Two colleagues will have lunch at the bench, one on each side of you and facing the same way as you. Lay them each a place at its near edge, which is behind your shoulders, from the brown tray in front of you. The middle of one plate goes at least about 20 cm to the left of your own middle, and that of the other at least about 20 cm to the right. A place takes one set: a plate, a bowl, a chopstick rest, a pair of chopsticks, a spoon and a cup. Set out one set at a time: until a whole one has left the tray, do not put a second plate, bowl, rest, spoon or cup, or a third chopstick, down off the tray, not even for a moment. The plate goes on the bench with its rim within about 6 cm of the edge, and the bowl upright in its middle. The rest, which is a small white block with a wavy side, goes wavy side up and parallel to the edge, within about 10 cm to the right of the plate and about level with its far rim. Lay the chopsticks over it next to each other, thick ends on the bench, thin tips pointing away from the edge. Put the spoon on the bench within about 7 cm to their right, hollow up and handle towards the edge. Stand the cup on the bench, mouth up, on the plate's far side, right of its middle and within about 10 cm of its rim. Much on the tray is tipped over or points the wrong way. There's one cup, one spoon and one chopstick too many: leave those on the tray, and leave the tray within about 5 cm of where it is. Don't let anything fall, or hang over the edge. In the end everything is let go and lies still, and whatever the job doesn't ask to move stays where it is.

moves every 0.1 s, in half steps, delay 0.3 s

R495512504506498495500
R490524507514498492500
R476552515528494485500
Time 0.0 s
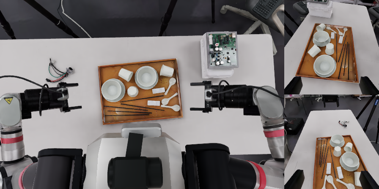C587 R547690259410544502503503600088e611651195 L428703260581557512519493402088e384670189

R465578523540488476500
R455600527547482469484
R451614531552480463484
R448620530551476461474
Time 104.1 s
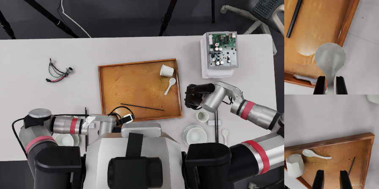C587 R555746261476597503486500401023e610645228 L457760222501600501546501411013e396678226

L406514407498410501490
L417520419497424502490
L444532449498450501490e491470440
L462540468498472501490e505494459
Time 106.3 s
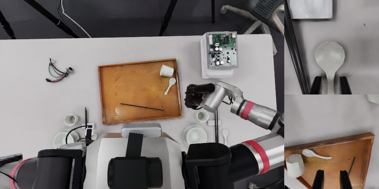C587 R555746261476597503486500401023e610645228 L426775192500600500600500502023e381665190

L496452498
L494430499
L496422501
L497424502
L498446501
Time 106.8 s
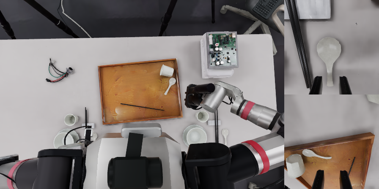C587 R555746261476597503486500401023e610645228 L426767191501600500600499502023e378661190

L498468501
L497486502
L494496502
L496500501
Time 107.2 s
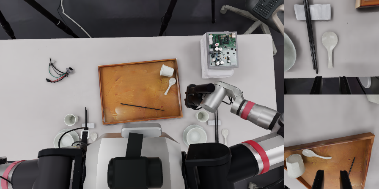C587 R555746261476597503486500401023e610645228 L427755191501600500600499502023e374653190

L497500502
hold
hold
hold
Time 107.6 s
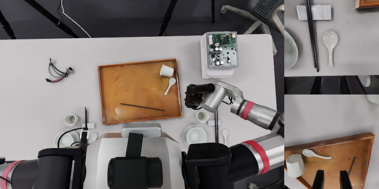C587 R555746261476597503486500401023e610645228 L426754191501600500600499502023e374652190

hold
hold
hold
hold
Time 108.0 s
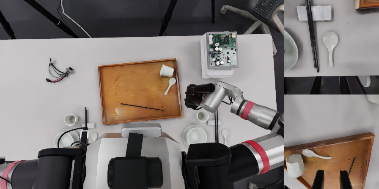C587 R555746261476597503486500401023e610645228 L426754192501600500600499502023e374652190

hold
hold
hold
hold
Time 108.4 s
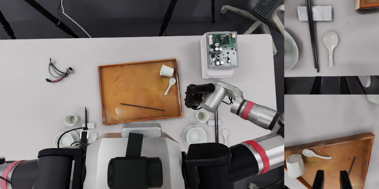C587 R555746261476597503486500401023e610645228 L426754192501600500600499502023e374652190

hold
hold
hold
hold
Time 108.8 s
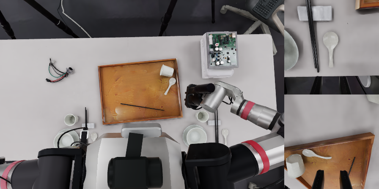C587 R555746261476597503486500401023e610645228 L426754192501600500600499502023e374652190

done
